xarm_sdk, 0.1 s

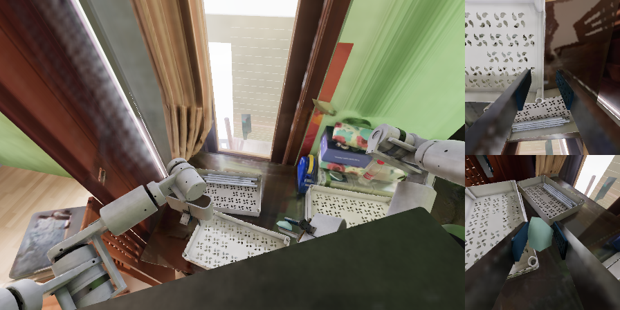R 285 -255 160, 67 48 -57, 59 -81 2, 34. L 394 59 147, -4 2 -100, 58 81 -1, 36. Base. Head -16 52. Camera 59 -16 882, 63 -15 -76, -26 -97 -3
right.set_servo_cartesian([285.3, -254.8, 159.7, 178.3, -55.3, 37.4])
right.set_gripper_position(309)
left.set_servo_cartesian([393.9, 58.6, 146.7, -179.7, -2.3, 144.5])
left.set_gripper_position(326)
base.move(0.0, 0.0, 0.0)
head.move(-15.9, 52.1)

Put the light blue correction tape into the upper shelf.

right.set_servo_cartesian([266.9, -205.4, 158.0, 179.0, -54.3, 44.3])
right.set_gripper_position(271)
left.set_servo_cartesian([393.9, 58.6, 146.7, -179.6, -2.2, 144.4])
left.set_gripper_position(325)
head.move(-15.9, 52.0)
